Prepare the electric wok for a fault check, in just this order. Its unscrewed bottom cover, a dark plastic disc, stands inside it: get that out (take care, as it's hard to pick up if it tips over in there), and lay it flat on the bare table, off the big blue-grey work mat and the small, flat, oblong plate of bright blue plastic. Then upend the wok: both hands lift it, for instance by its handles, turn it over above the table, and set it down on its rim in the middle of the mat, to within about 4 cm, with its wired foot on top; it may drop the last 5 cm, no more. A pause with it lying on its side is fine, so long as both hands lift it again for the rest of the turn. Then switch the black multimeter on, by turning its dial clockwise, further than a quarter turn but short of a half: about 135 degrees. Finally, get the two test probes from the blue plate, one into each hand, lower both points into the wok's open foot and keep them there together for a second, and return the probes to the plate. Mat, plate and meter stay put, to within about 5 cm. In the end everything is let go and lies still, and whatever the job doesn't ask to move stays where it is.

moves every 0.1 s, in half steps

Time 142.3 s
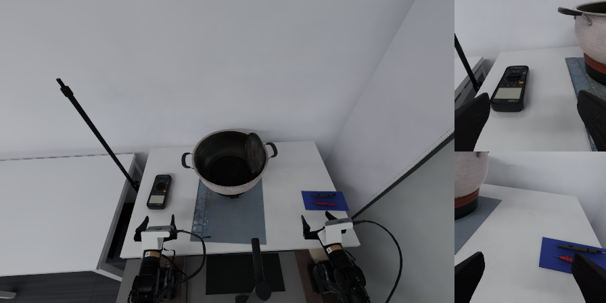C549 R581690330492531595599490512088 L433685327492522597599507507089

R498476504497500503462
R496452508493502504462
R496414519486502509476
R493390529482502510495
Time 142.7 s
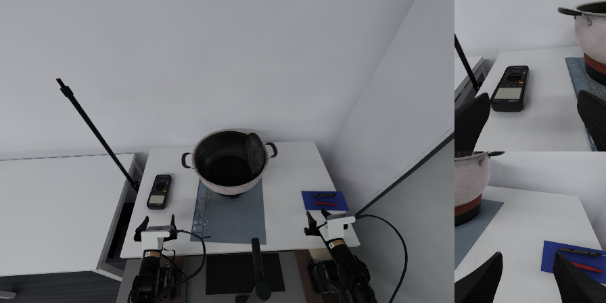C549 R580681331491535593599494512051 L433685327492522597599507507089

R493382545479504512500
R491386557476506512500
R488398570475504511500
R486406580475504511500
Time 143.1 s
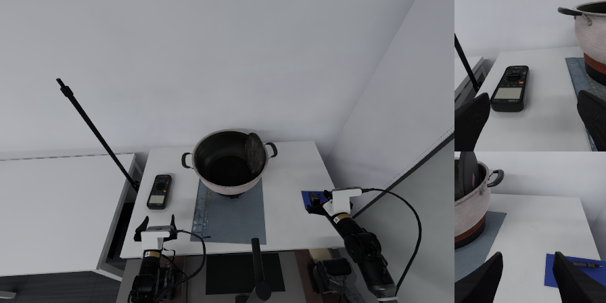C549 R578662341491547588599501510050 L433685327492522597599507507089

R481428579478502511500
R477444575479502510500
R475456566482500510500
R468462564482496507500
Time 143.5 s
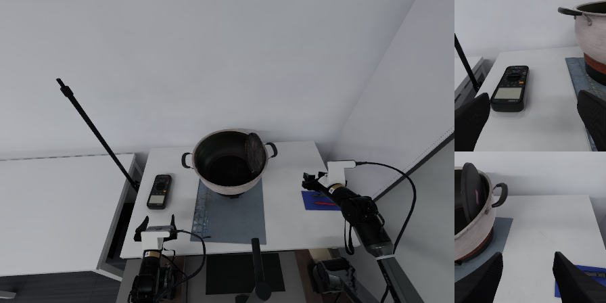C549 R574653354488557582599508509050 L433685327492522597599507507089

R462468563485494504500
R455472559485492504500
R447478555487492506500
R443480551487490506500
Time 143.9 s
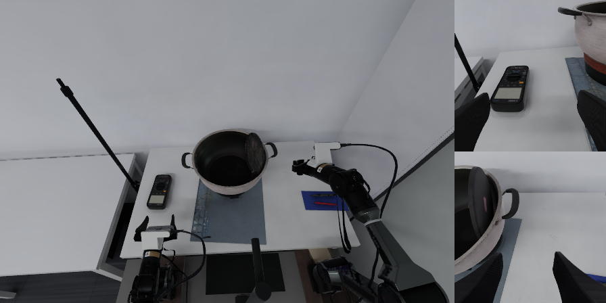C549 R566652366483565574598512513050 L433685327492522597599507507089

R442482546487490506500
R438486542487488503500
R434488537487488503500
R436490533488488505500
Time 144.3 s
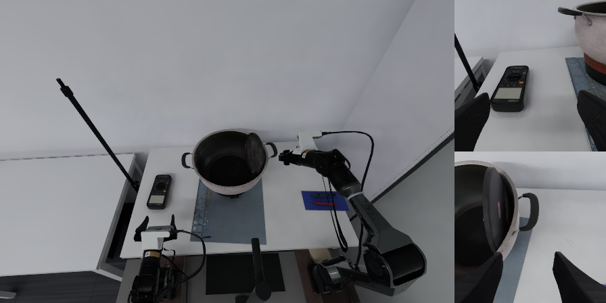C549 R555653376477571566597514518050 L433685327492522597599507507089

R438492529490490503500
R441492521491492502500
R452488514493494504500
R464484507494494502500
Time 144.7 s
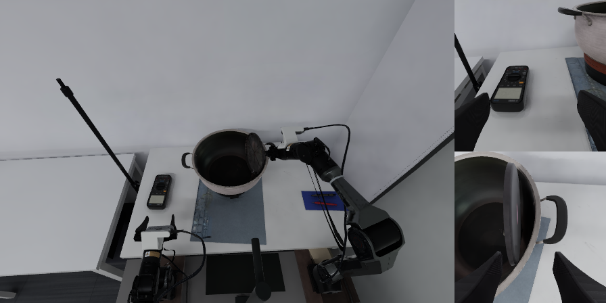C549 R544657382473576559596517522050 L433685327492522597599507507089

R479478500
R483474496
R485472492501496502500
R489470491
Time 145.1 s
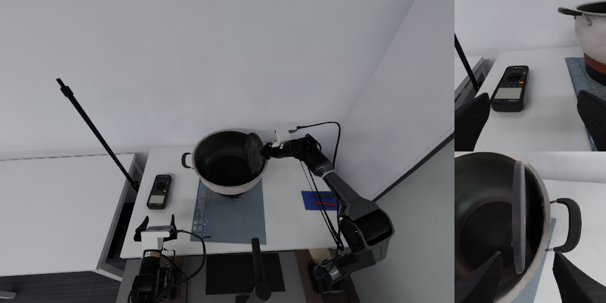C549 R540659385472578556596517523050 L433685327492522597599507507089

R491468489501498502500
R493468488
R493466488503498503500
R494466490
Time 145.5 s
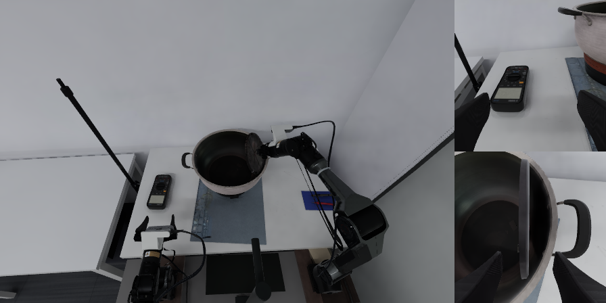C549 R537661386472579554595518524050 L433685327492522597599507507089

R498464486503498503500
R503462482
R504458481
R507456481505498503500
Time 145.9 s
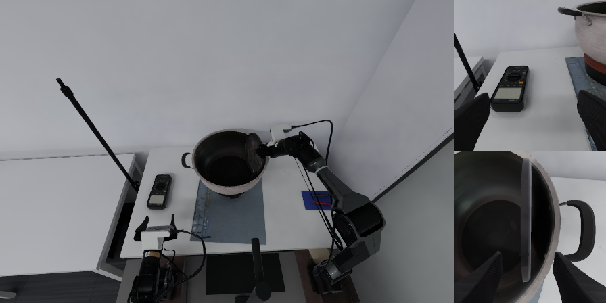C549 R536662387472580553595518524050 L433685327492522597599507507089

R507458481507498502500
R509458479507500502500
R509460482507500502500
R507468486
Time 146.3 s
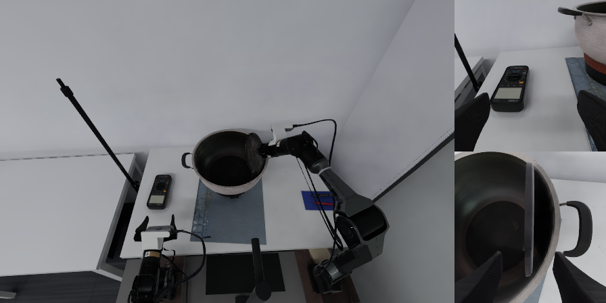C549 R537658385470579554595519525050 L433685327492522597599507507089

R503484495
R502494499
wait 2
R498508507
R495516512
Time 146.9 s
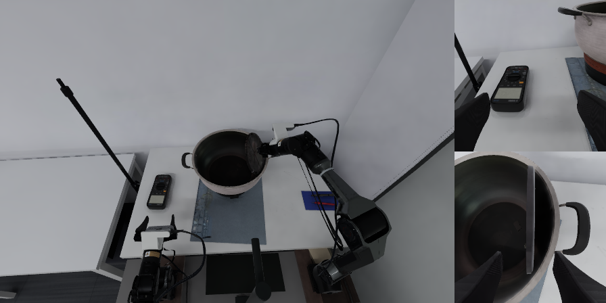C549 R537656385470578555595519525050 L433685327492522597599507507089

R490528522
R486540530
R486540527
R487542522
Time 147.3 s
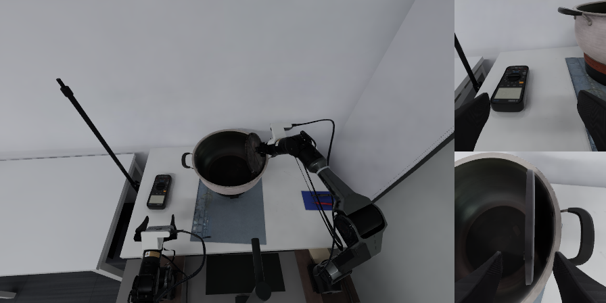C549 R536659388470577556595519525050 L433685327492522597599507507089

R487538519
R489536517
R490534516
R492530512
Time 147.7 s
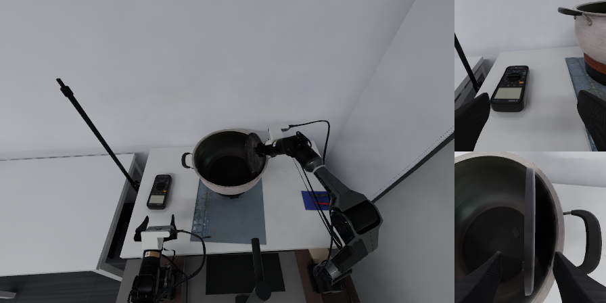C549 R534662390470577556595519525050 L433685327492522597599507507089

R492528512
R492528512
R492530512
R493526511
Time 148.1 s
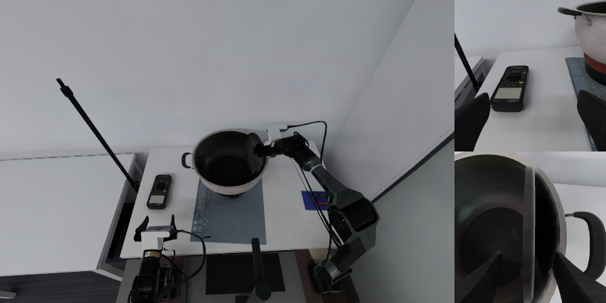C549 R534665392470577556595519525050 L433685327492522597599507507089

R495522507
R495518504
R497516503
R497516503
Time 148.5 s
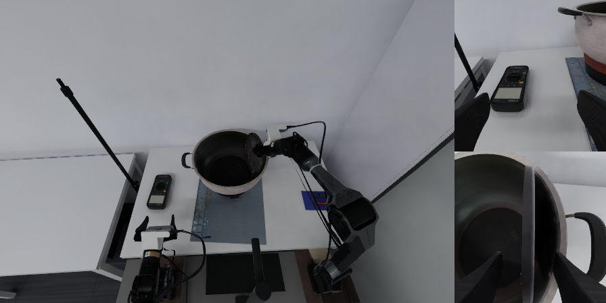C549 R533665392470577556595519525050 L433685327492522597599507507089

R497516503
R497512500
R497506500
hold
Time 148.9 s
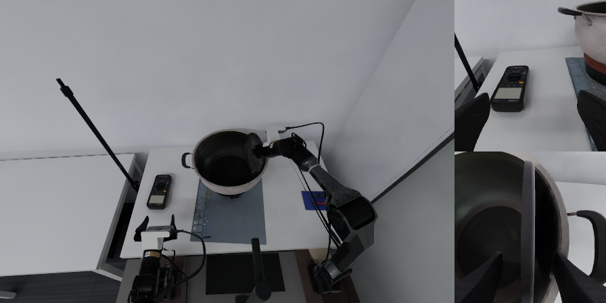C549 R533667392470578555595519525050 L433685327492522597599507507089

hold
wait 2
R500500500500500500460
R500500500500500500460
R500500500500500500465
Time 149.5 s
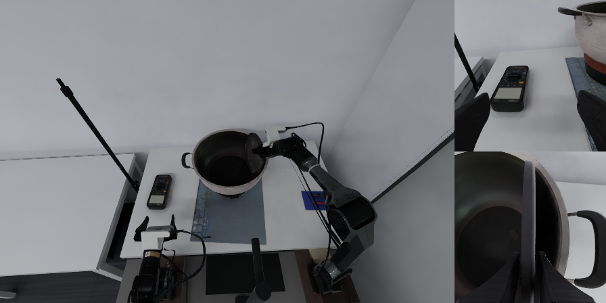C549 R533667392470578555595519525016 L433685327492522597599507507089

R500500500500500500484
R500500500500500500491
R500500500500500500491
R500500500500500500491
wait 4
R499488498503502500491
R499476496507502502491
R497450490518504506491
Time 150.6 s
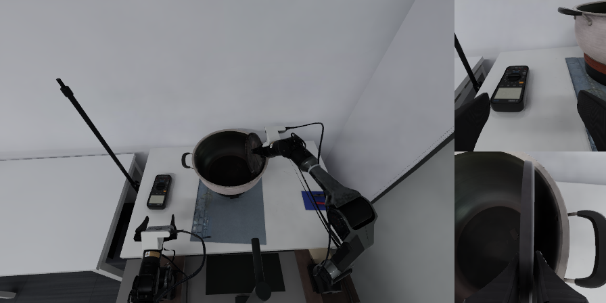C549 R533667392471578556595519524010 L433685327492522597599507507089

R498422486529506507491
R501400486543508511491
R507388489550508513491
R517392496550504507491
